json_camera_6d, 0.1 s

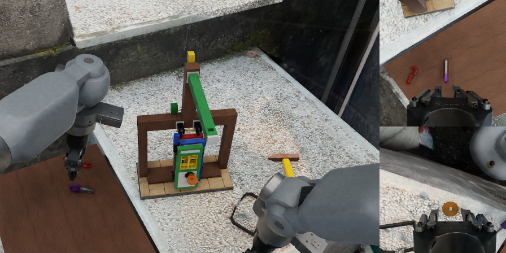R 129 317 921, -19 63 75, -64 50 -58, 47. L -286 118 994, -26 69 68, 0 70 -71, 22. Camera 869, 7 -72 -69
{"right": {"position": [0.129, 0.317, 0.921], "rotation": [0.740, 0.597, -0.310, -0.644, 0.498, -0.581], "gripper": 0.047}, "left": {"position": [-0.286, 0.118, 0.994], "rotation": [0.966, 0.187, 0.178, -0.005, 0.701, -0.713], "gripper": 0.022}}

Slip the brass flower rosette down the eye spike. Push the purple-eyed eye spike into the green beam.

{"right": {"position": [0.129, 0.318, 0.922], "rotation": [0.740, 0.595, -0.315, -0.645, 0.493, -0.584], "gripper": 0.048}, "left": {"position": [-0.286, 0.118, 0.994], "rotation": [0.966, 0.187, 0.178, -0.004, 0.701, -0.713], "gripper": 0.022}}
